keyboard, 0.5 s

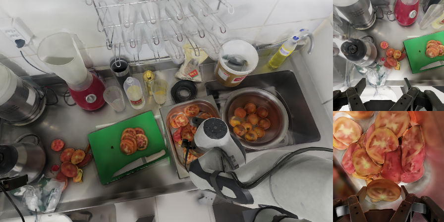R 134 922 159, -1 100 -1, 98 1 -21, 78. L -463 641 19, -3 97 25, 99 -1 16, 88. Camera 1207, 0 94 35, 100 0 0

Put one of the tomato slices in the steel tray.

R> a1 x1 L> x1
